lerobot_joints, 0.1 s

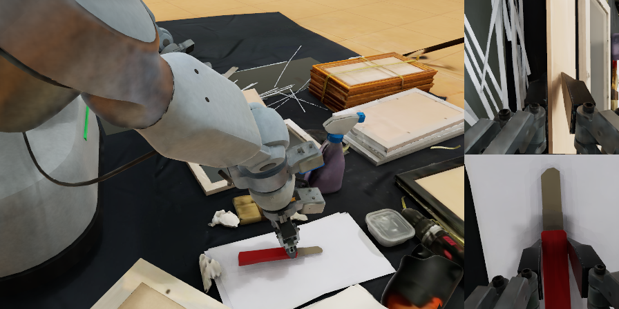R joints -37 35 -41 85 96 -24 33, 393 -330 29, 27 -1 -96, -6 -100 0, 23. L joints 49 -41 31 -45 -98 20 49, 401 299 42, 49 -71 -51, 8 -55 83, 12. Camera 146 -757 610, 23 78 -59, 96 -28 0
{"right_j1.pos": -37.0, "right_j2.pos": 35.3, "right_j3.pos": -40.9, "right_j4.pos": 84.7, "right_j5.pos": 95.5, "right_j6.pos": -24.1, "right_j7.pos": 33.1, "right_grip.pos": 23, "left_j1.pos": 48.5, "left_j2.pos": -41.5, "left_j3.pos": 30.7, "left_j4.pos": -45.2, "left_j5.pos": -97.7, "left_j6.pos": 19.8, "left_j7.pos": 48.8, "left_grip.pos": 12}

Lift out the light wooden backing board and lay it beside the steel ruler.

{"right_j1.pos": -36.9, "right_j2.pos": 36.2, "right_j3.pos": -41.2, "right_j4.pos": 82.3, "right_j5.pos": 94.8, "right_j6.pos": -23.9, "right_j7.pos": 31.7, "right_grip.pos": 0, "left_j1.pos": 48.3, "left_j2.pos": -41.6, "left_j3.pos": 31.2, "left_j4.pos": -44.6, "left_j5.pos": -97.1, "left_j6.pos": 19.9, "left_j7.pos": 48.6, "left_grip.pos": 0}
